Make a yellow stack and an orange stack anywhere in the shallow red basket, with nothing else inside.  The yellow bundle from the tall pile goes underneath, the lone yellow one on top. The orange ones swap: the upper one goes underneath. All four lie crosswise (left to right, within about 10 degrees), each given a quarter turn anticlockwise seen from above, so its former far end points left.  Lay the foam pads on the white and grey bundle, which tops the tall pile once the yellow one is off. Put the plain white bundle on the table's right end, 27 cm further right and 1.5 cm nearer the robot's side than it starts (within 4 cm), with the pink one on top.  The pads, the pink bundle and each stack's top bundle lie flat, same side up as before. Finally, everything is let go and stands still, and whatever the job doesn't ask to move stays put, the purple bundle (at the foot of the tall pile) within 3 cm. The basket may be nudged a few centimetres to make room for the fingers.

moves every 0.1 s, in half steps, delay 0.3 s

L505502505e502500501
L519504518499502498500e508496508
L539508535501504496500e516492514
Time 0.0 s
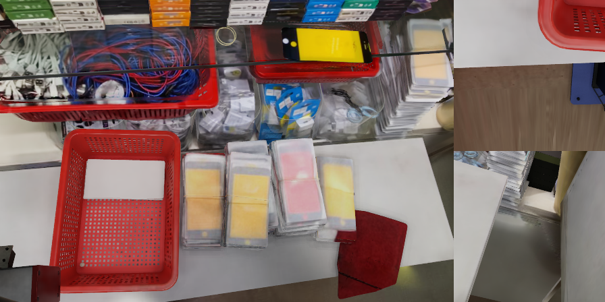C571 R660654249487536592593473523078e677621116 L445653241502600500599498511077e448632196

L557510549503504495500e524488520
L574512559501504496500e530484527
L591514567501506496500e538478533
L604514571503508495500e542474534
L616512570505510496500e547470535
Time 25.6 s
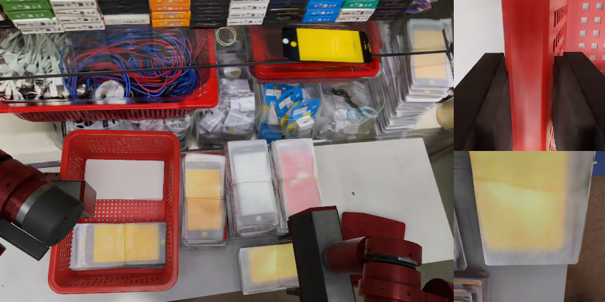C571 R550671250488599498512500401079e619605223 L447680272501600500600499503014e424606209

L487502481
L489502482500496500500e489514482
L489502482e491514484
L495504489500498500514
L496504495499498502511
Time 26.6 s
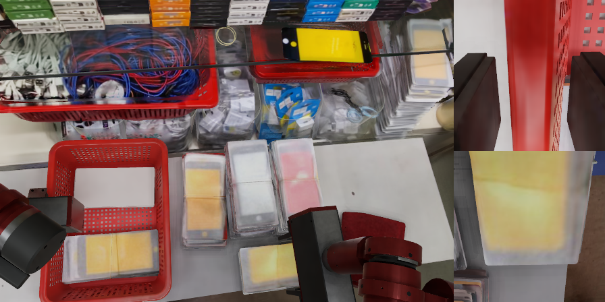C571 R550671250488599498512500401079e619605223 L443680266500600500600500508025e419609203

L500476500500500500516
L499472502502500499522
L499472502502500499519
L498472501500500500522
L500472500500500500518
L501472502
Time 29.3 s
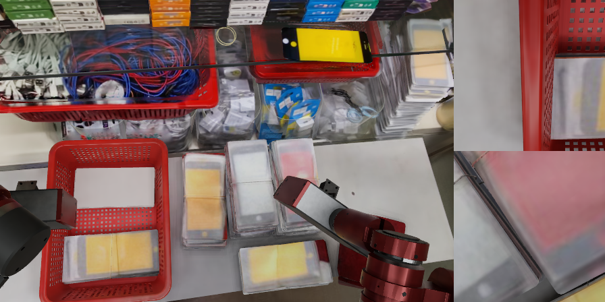C571 R554666278492594534588523458079e623600229 L443668266500600500600500508078e417604204

R511486539517464479500e506492509
R509490533514470482500e504492507
R507492527512474484500e506494507
R508494521509482489500e505496505
R503496512505490495500e503498503
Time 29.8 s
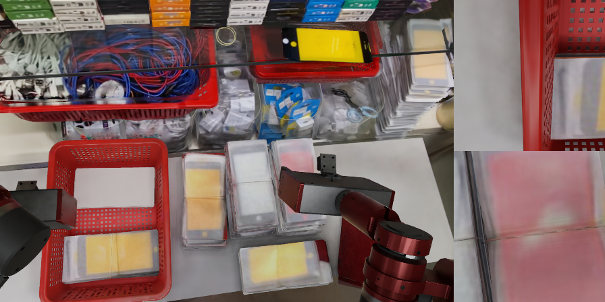C571 R557663289493588547600509497079e625598232 L443668266500600500600500508078e417604204

R503498503e500498500
hold
hold
hold
hold
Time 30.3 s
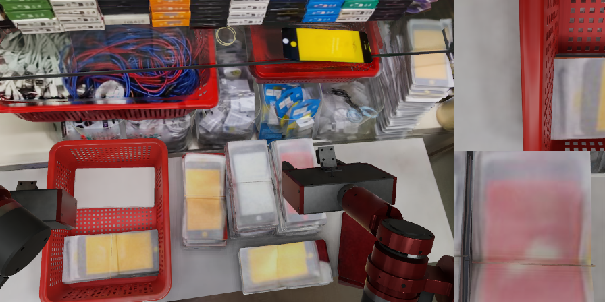C571 R558661293493585552599500512079e626597233 L443668266500600500600500508078e417604204

Le500500500
L502502501499504498500e501500502
L505502503499510496500e501498502
L507502504499516496500e503498503
L508504506499520496500e504496505
L510504508501522496500e504496505
L510504508500526494500e504496505
L513504509500530492500e504494507
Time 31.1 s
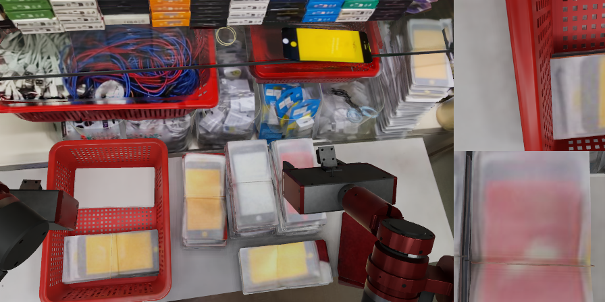C571 R558661293493585552599500512079e626597233 L444669267503600499600497499078e418604205

L514504513502532493500e504494507
L514504513504534493500e504494507
L516504512504536491500e506492509
L516504512504536491500e507492511
L516502514506538490500e507490511
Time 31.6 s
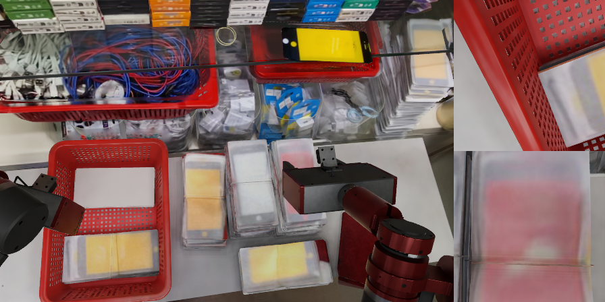C571 R558661293493585552599500512079e626597233 L447670269509600499595491471078e419602207

L515502517506538490500e507490511
L515502517508538492500e509490510
L515500519510538491500e506492509
L513500517510538491500e509490510
L513500519510536491500e507490511
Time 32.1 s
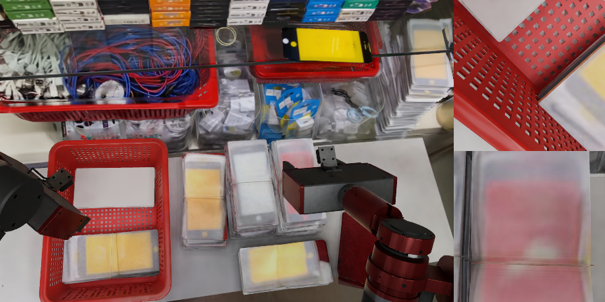C571 R558661293493585552599500512079e626597233 L451671273518598499577486437078e421600209

L512500520512536492500e509490510
L513498519512534492500e506492509
L511498518511532493500e506490509
L509498518513530494500e506490507
L509498516514528496500e503494503
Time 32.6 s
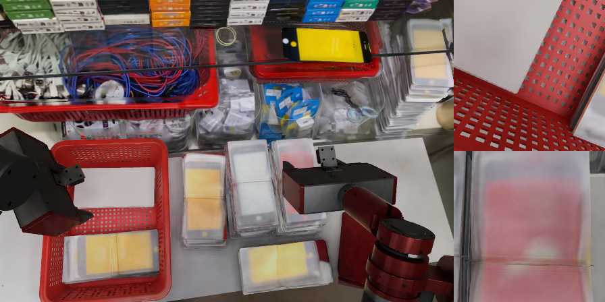C571 R558661293493585552599500512079e626597233 L455671278526596502547489413078e422597212

L506498515512526497500e504494505
L506496515511522495500e504492505
L506496513509518495500e503494503
L505498509508516498500e503496503
L505498509508514498500e501496502
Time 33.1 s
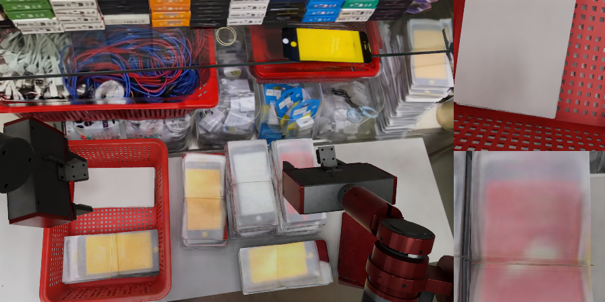C571 R558661293493585552599500512079e626597233 L457671283532595505521498402078e424595213

L502498506506510498500e501496502
L501498504e500498500
Le500500500
hold
hold
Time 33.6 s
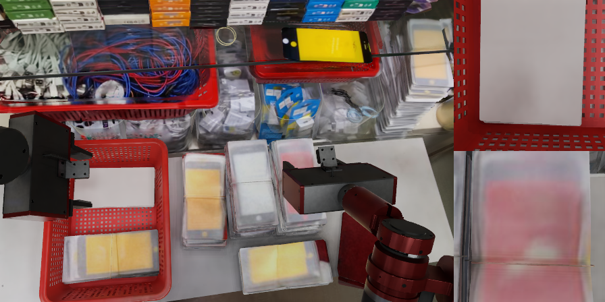C571 R558661293493585552599500512079e626597233 L458670285535593507509504401078e425594214

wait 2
R501510496 L506506500
R502520491 L509512502
R501526489500502500500 L508514500501502502500
R501526487e494536477 L510514499
R501524487e493540475 L511514501
R498532484 L511514501
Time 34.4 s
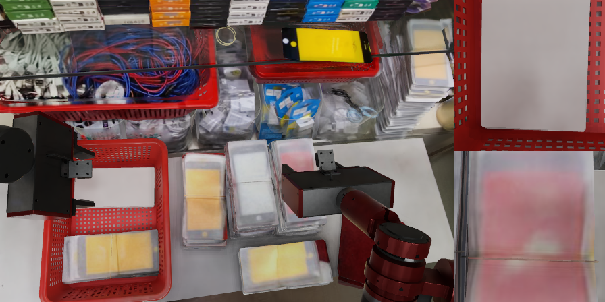C571 R558664292493585552599500512079e626599232 L459672286535594507508505400078e426595215

R500528494 L511514501502502499500e510520497
R499526498 L509514502e510520497
R499524498e488520478 L512514499
R499522498e488520478 L510514499
R498520494 L511514501
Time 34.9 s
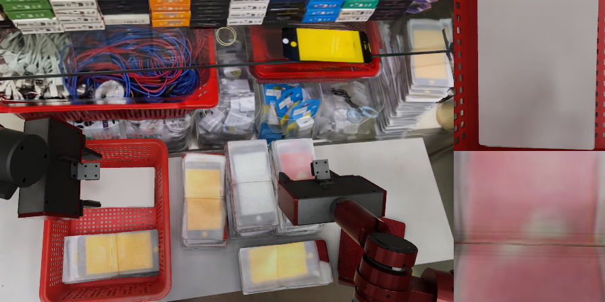C571 R558671290494585552599500511079e626605228 L461675286534594508507506400078e428597215

R499512498 L511514501
R499512498 L511514501
R499510498 L511514501502502499500
R500510500 L511512501
R502510499e492510486 L508514500
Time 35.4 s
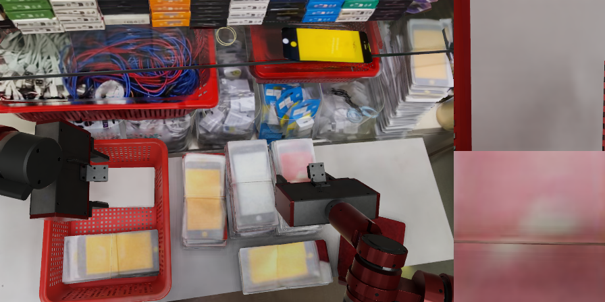C571 R559675290494585552599501511079e624609225 L464679287534594508507506400078e431599215

R501510498e492510486 L506514500
R498514494 L506514500
R499512498 L504516499
R499514498 L502516499
R499514498 L500516500
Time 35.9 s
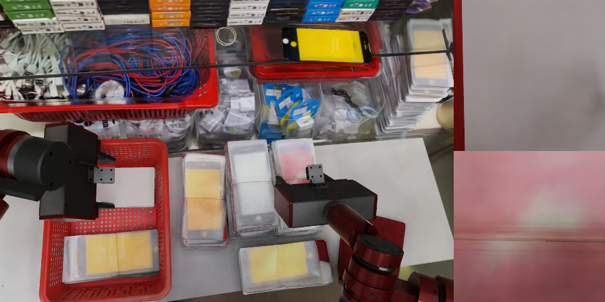C571 R559678290494585552599500511079e623611223 L466682287535593509506507400078e433601216

R499514498 L502516499
R499512498 L502514499
R499510498 L502512499
R499508498 L502510499
R499506498 L500508500
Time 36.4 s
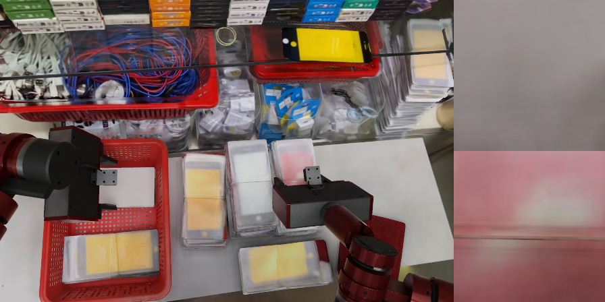C571 R559681290494585552599500511079e622611221 L466687287535593509506507400078e436602217

R499508498 L499508498
R499508498 L502506499
R499506498 L500506500
R499506498 L500506500
R499508498 L500506500
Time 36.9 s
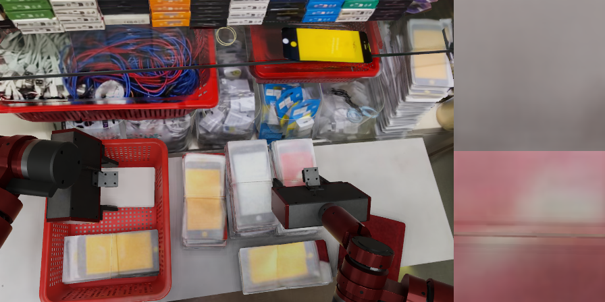C571 R559683290494585552599500511079e621612220 L466689287535593509506507400078e437602217

R499508498 L500508500
R499508498 L502504499
R499510498
R501512498 L498500501500500500490
R501512498 L498500501500500500490
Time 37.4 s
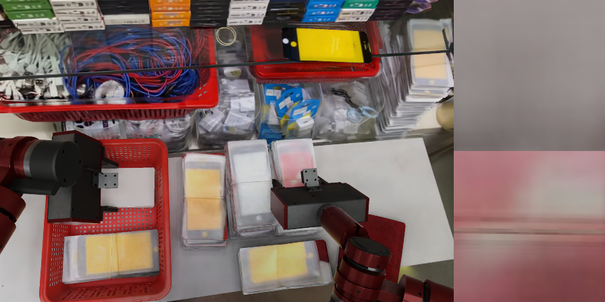C571 R559685290494585552599500511079e620612219 L466691287535593509506507400078e439602217

R499508498 L502490499
L502480499
R499500498499500498489 L498478501
R499500498499500498489 L498480501
R499500498500500500493 L498488501
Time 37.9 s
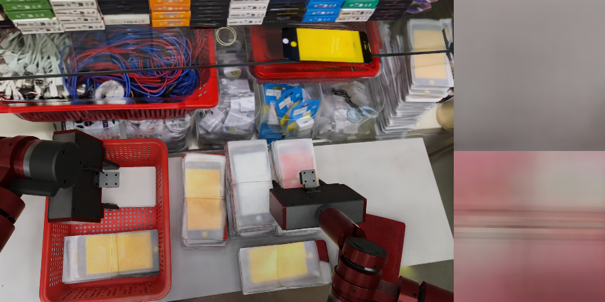C571 R559687290494585552599501511079e619612218 L467689287535593509506507400070e438602217

R502492499500500500460 L498486501
R502484499500500500460 L498480501
R499480502500500500460 L498478501
R499480502500500500460 L498478501
R498478501500500500460 L498478501
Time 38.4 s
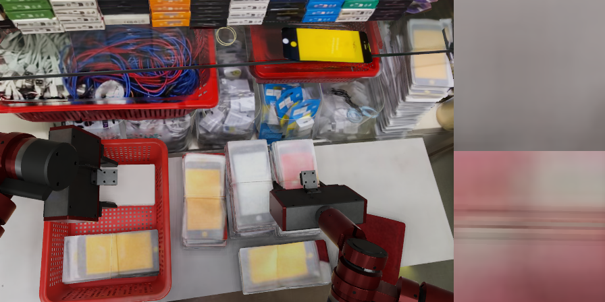C571 R559686290494585552599500511072e619612218 L467685287535593508506507400070e435601216

R501478502 L498476501
R501478502 L498476501
R500478500 L498478501
R500488500 L500488500
hold
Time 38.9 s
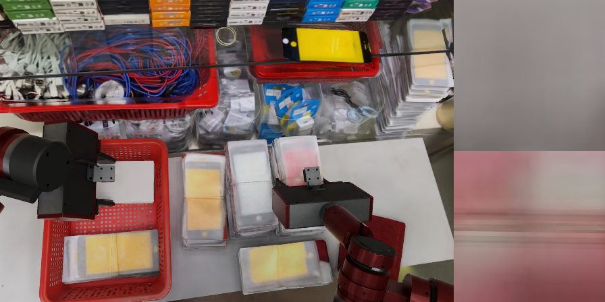C571 R559680290495585552599500511072e622611221 L466678287535593508506507400070e432600216

hold
hold
R509500502 L498488501
R519502503 L500476500
R524504504 L502474501500498500500
R524502504 L507474502500496500500
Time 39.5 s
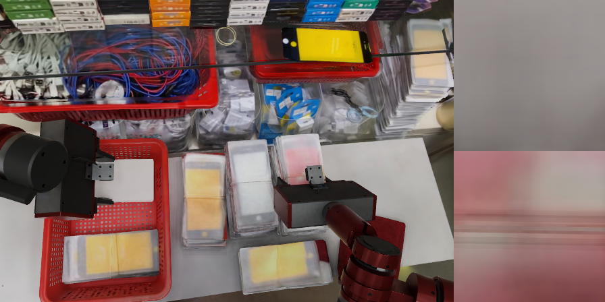C571 R559678290495585552599500511072e623611223 L466676287535593509506507400070e430599215

R524502504 L515480502500490500500
R526504503 L521486501500486500500
R525504501 L522494498500486500500
R523502502e524522498 L525500499500484500500e504524493
R524502504e523522494 L527502499499484498500e509528494
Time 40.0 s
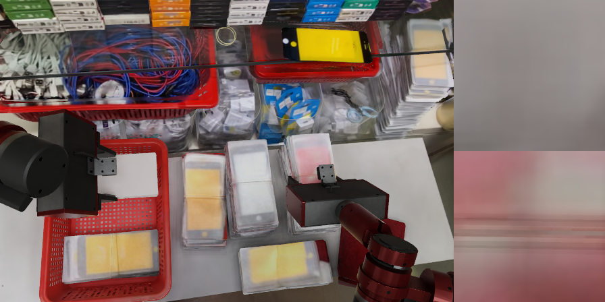C571 R565678291494585552599500511072e630613226 L469669287534593510512506401070e428598215

R523506500 L531502498499486498500
R523504502 L529502498500484500500
R523502502 L529500498499484498500
R523502502 L527500499499486498500
R523504502 L527500499500484500500
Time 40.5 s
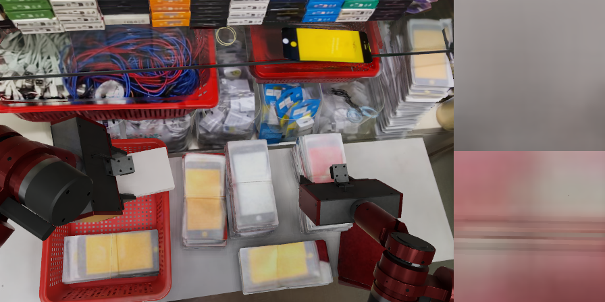C571 R571679291494585552599500511072e636617226 L475669287533593515526506404070e429602213

R526504503 L529502498498484501500e520526497
R526502503 L529502498499486498500e524528496
R523502502 L533500499499484498500
R523502502 L529502498500484500500
R524502504e521514494 L531500498499486498500
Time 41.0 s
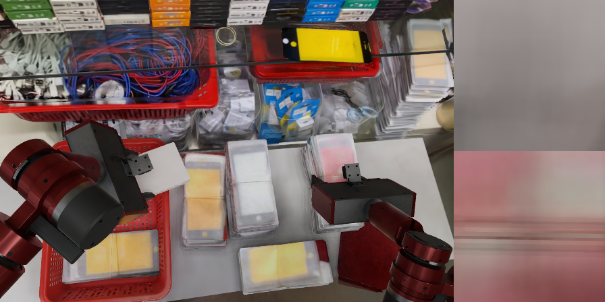C571 R577679292494585552599500511072e643619227 L482669287530593519542506409070e431606213

R524504504e521516492 L529500498499484498500
R523506500 L529500500500484500500e528524497
R525502501 L529502498499486498500e532524497
R523502502 L532500497499484496500
R523502502 L529500498498484501500
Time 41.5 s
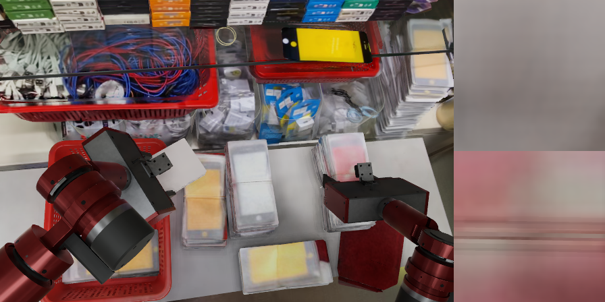C571 R583680293494585552599500511072e648622227 L490669287528593524556505417070e436610212

R523502502 L531500500500484500500
R524504504 L531500500499484498500
R526504503 L529502498499486498500
R525502501 L529500498500484500500e538520494
R523502502 L529500498500484500500e542522495
